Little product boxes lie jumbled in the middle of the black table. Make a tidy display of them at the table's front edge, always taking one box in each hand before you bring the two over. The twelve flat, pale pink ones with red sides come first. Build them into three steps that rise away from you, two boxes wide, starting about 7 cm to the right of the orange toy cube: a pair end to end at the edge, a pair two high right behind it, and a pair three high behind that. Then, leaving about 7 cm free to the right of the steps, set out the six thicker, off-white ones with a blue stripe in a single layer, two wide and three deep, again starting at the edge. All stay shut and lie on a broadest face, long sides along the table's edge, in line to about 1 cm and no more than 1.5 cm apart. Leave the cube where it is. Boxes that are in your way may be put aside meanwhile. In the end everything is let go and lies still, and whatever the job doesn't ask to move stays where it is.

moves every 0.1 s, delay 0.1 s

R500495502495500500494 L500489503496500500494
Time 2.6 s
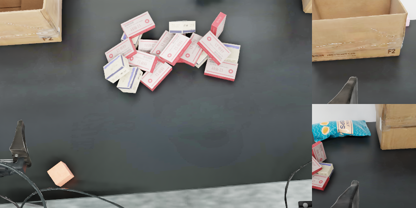C572 R576661296502536593600500498099 L421664294497535594600507501099

R500490505490500500494 L500478506491500500494
R500482514484500501487 L500462517485500500487
R500477523481500501487 L500453526481499500487
R494481535478495499487 L501455541479501500487
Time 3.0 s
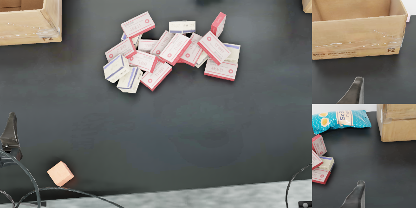C572 R575658299501548587600500498086 L421656296497545589600507500086

R488486543476491498487 L503461550478502501487
R475496549477482496487 L513474558479508504487
R465503550479475495487 L521483560480514506487
R455511548482470495487 L532495559481519509487
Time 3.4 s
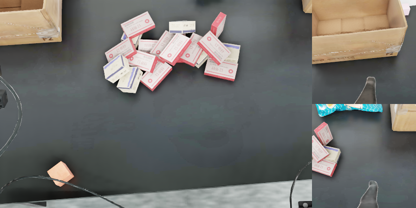C572 R569654316492572569599498514064 L423642315500567575599509492064

R450516546484468496492 L538502557483523510492
R447523542486469497500 L544511553484524509500
R446527538488469497500 L547517549485525509500
R447532535490471499500 L551522544486526509500
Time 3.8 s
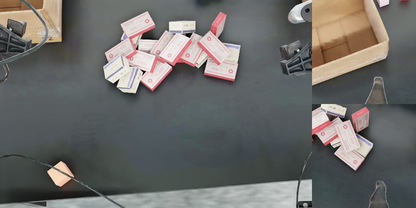C572 R554661330476583550590500543056 L433643332508579561593515468056

R448536532490473499500 L553526541487526508500
R454540527490477500500 L554531535488525507500
R459541523491480500500 L554535532489524507500
R470535516493485501500 L554540527489523506500
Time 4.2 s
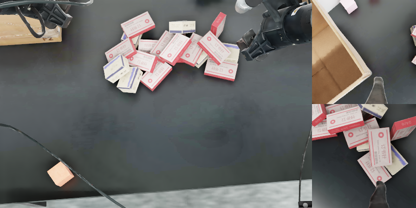C572 R536676342465589529573507568056 L451653348516589544577517438056

R478528512494489501500 L553543524489523506500
R487515507497494501500 L550547519489521506500
R493505503498496500500 L549550516489520505500
R497500500 L543551512489517504500
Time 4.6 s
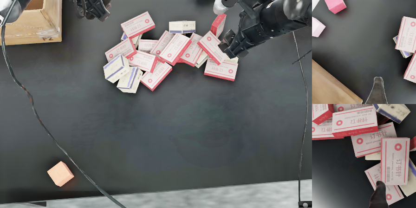C572 R531684345462590522568510573056 L466668357518594529558513420056

R498498500 L538550510490515504500
L528541506492511503500
L522533503493508502500
L514519500495505501500
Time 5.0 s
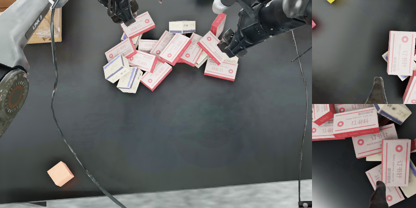C572 R530683346462590521567511573056 L475683361517597518546508412056

L508509499497503500500
L505503498
L505501497
L504501497
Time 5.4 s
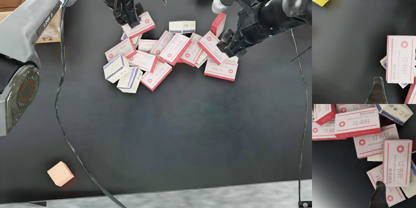C572 R530683346462590521567511574056 L476685361517597516544507411056

L504501497
L504501498
L503501499
L502501499
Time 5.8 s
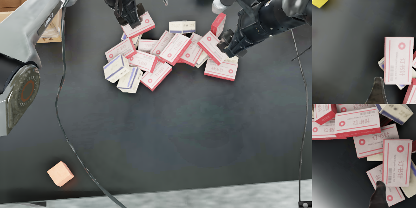C572 R530683346462590521566511574056 L477685360518597515544506410056

hold
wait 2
R498513502501501501500 L500512502498499502500
R496526504 L501524504495499504500
R492537505 L503535505493499505500
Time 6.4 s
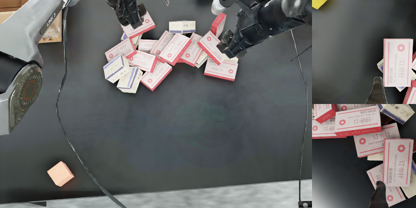C572 R530685346462590520565511575056 L478687361517597514544505410056

R490540506501502501500 L503540504493499505500
R489533508502502501500 L502536503496499504500
R490525510502502501500 L502531504499500502500
R492517509502502501500 L501522505
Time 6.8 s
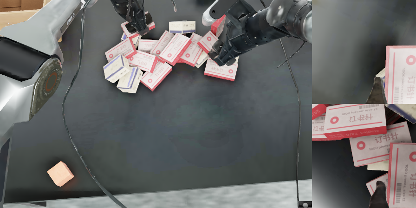C572 R526698347461590520565511575056 L480701361513599505543499410056

R494513509502502501500 L502515507
R496507506 L503506506
R497502503501502501500 L504500504502499499500
R499499502500502501494 L503498504
